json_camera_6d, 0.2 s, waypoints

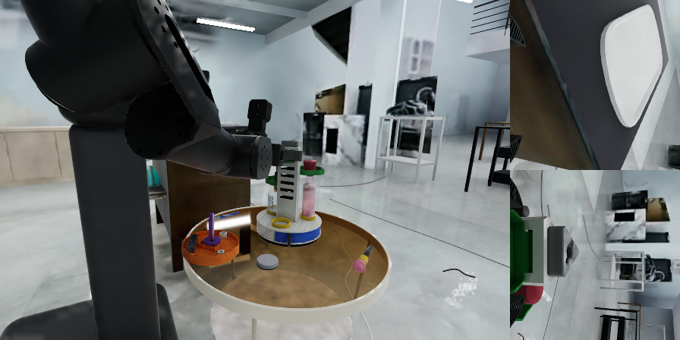R 88 -44 758, 48 -3 88, 87 10 -48, 78. L -230 -246 1207, -4 25 97, 99 12 1, 78. Camera 377, 1 -98 -21
{"right": {"position": [0.088, -0.044, 0.758], "rotation": [0.068, -0.995, -0.077, 0.874, 0.097, -0.476], "gripper": 0.078}, "left": {"position": [-0.230, -0.246, 1.207], "rotation": [0.115, -0.962, 0.248, 0.993, 0.121, 0.009], "gripper": 0.078}}

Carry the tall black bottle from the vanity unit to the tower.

{"right": {"position": [0.086, -0.044, 0.759], "rotation": [0.082, -0.993, -0.081, 0.848, 0.113, -0.518], "gripper": 0.062}, "left": {"position": [-0.251, -0.261, 1.222], "rotation": [0.102, -0.968, 0.228, 0.993, 0.113, 0.036], "gripper": 0.077}}
